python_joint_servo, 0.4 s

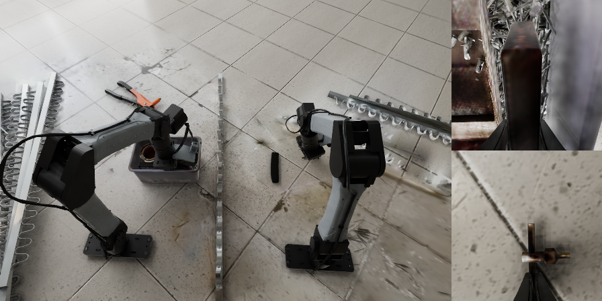R joints 4 114 72 -42 19 73, 380 -336 14, 13 -32 -94, -94 -35 -1, 4. L joints -27 93 66 -61 0 60, 252 179 85, 2 -2 -100, -100 -5 -2, 22. Camera -171 -26 828, 56 2 -83, 6 -100 1
right.servo_j([0.077, 1.989, 1.262, -0.728, 0.338, 1.271])
right.gripper.move(0.004)
left.servo_j([-0.474, 1.619, 1.145, -1.072, 0.006, 1.044])
left.gripper.move(0.022)

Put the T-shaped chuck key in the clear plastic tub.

right.servo_j([0.079, 1.953, 1.267, -0.762, 0.323, 1.227])
right.gripper.move(0.000)
left.servo_j([-0.462, 1.569, 1.297, -1.258, 0.028, 0.947])
left.gripper.move(0.021)
